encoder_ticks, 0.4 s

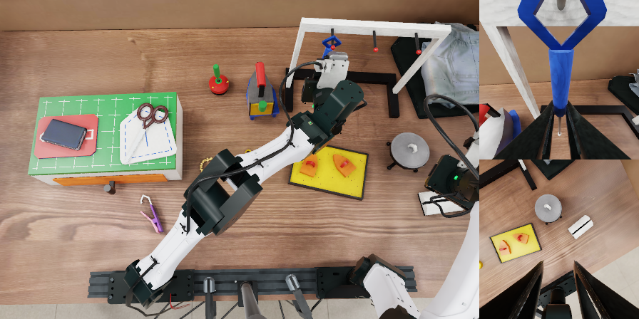R joints -32 65 72 -77 0 0, 191 -374 240, 28 -19 -94, -55 -84 1, 42. L joints -51 140 110 10 -44 -13, 502 -176 180, 97 -8 -24, -9 -100 0, 16. Camera 25 35 903, 32 0 -95, -2 -100 0
1680,2790,2862,1177,2050,2048,42,1462,3642,3304,2165,1546,1897,16

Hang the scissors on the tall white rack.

1680,2790,2862,1177,2050,2048,42,1462,3642,3304,2165,1546,1897,30
